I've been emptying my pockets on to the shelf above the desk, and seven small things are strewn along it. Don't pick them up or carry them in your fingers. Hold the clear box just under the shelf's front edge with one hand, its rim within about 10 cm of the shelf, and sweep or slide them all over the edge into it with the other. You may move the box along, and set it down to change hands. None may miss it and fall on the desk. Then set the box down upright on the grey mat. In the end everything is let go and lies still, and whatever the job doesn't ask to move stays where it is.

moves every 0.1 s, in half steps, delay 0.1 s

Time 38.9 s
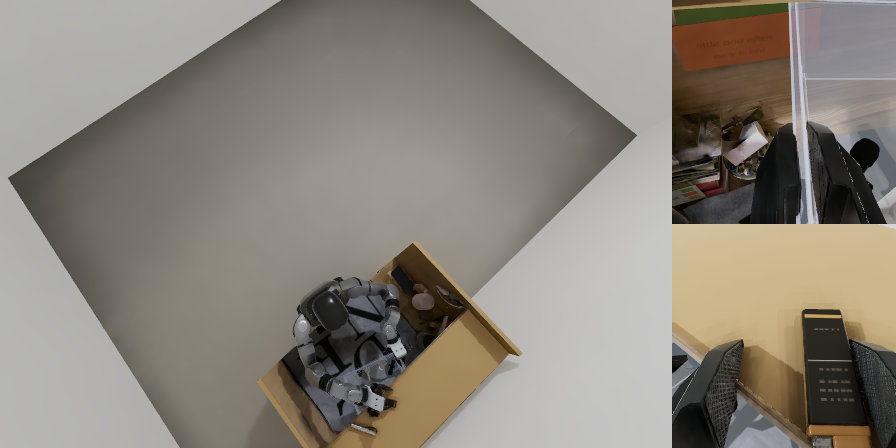C576 R555839155591537481479501402058e479841177 L571858179538530412408499460006e562867257

R490518583503470510500
R488518582504470508500 Le496508489
R491518566504476508500 Le496508489
R490516553504482508500
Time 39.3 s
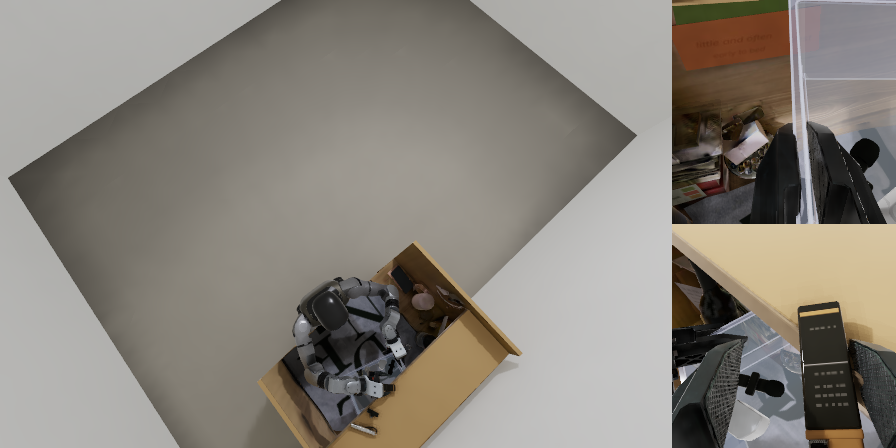C576 R554839168592538496495501400058e478842177 L571859179538530413408500460006e562867257

R491502531504490501500 L506498502
R493488520505494494500e486498495
R478462489504508485500e473496492
R463446469502518481500
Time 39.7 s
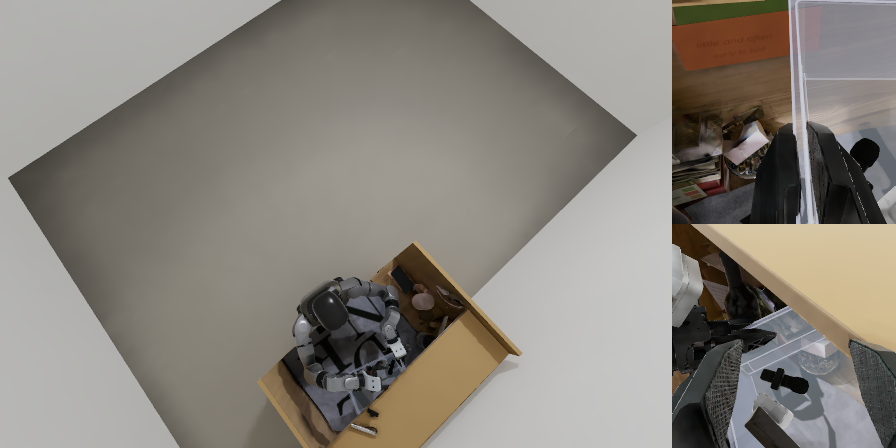C576 R552837175593536502502502400058e477843176 L571859179538530413408500460006e561868256

R445460441501530488500
R434484418501538496500
R428504403502544504500
R426508402501546506500
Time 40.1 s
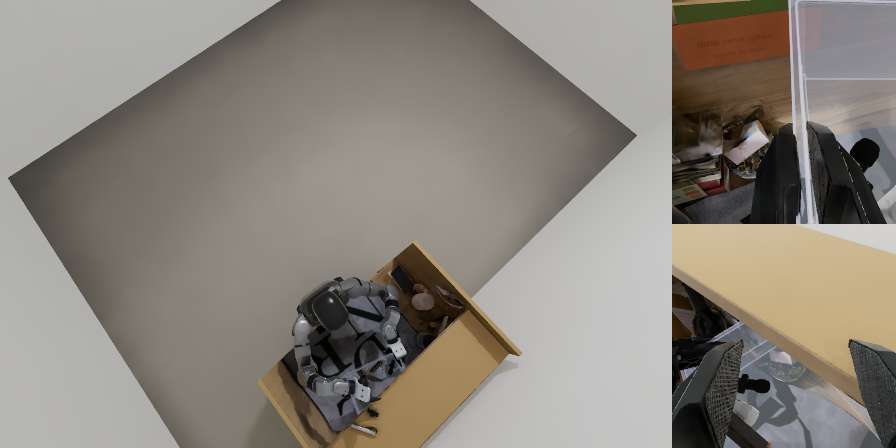C576 R543831163594529483482501402058e470843175 L571859179538530413408500460006e561868256

R445512401502548507500e468490499 Le496508489
R462518398505550506500e484490501 Le496508489
R510530414510546507500
R545538431510542507500 L503500502
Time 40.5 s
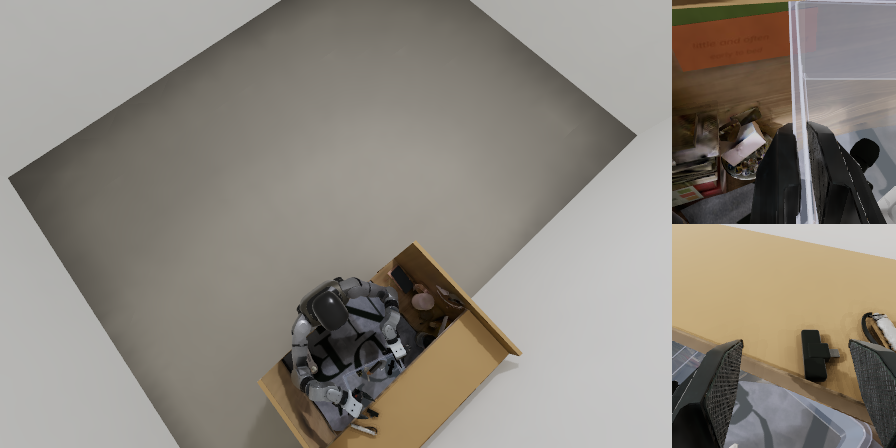C576 R534831147586530460458500409058e465842174 L571859179537530412408499461006e561869255

R544550455510530510500
R517558465510522513500
R498552483510512513500
R496550495509504514500
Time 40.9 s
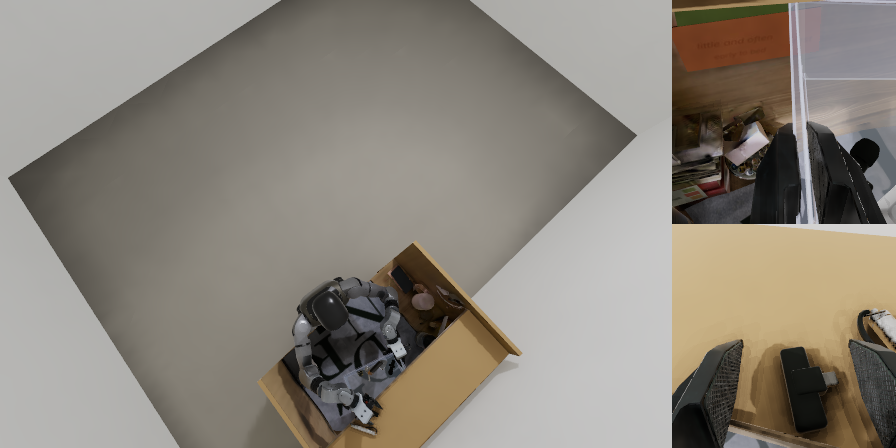C576 R541837140577535447442503418058e472842175 L571858179538530413408500460006e561869255

R499530512506494509500
R503524525506488509500
R509524544506474509500
R516522562506464509500
